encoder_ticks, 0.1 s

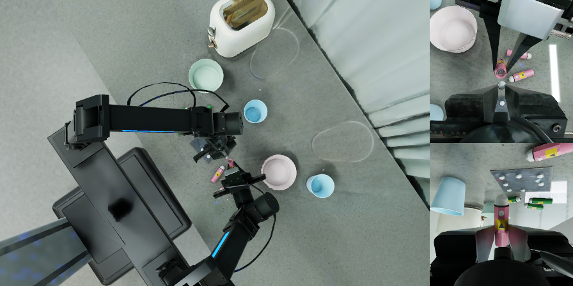R joints 3 106 44 6 -54 -61, 344 -96 124, 27 82 -50, -96 23 -13, 17. L joints -33 118 88 -42 24 -126, 345 -54 155, -2 -49 -87, -100 0 2, 9. Camera 304 -56 1131, 4 5 -100, 82 -58 0
2079,3254,2545,2115,1437,1352,17,1676,3391,3054,1566,2325,612,9

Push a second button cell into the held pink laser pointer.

2079,3254,2545,2115,1437,1352,0,1676,3389,3053,1570,2330,608,0
